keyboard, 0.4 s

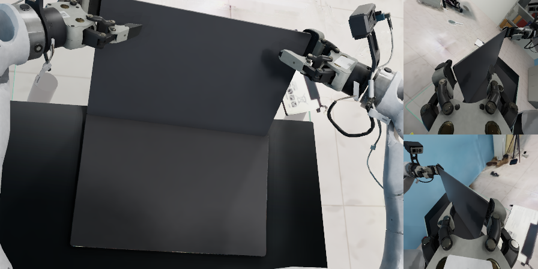R 356 660 383, -77 33 54, 63 40 66, 73. L 55 659 394, 81 32 49, 59 -40 -70, 73. Camera 865, 27 92 29, 96 -28 0

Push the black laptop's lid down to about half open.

R> d1 r7 s15 i4 q2 x5 L> a1 r8 s15 i4 e2 l1 x1
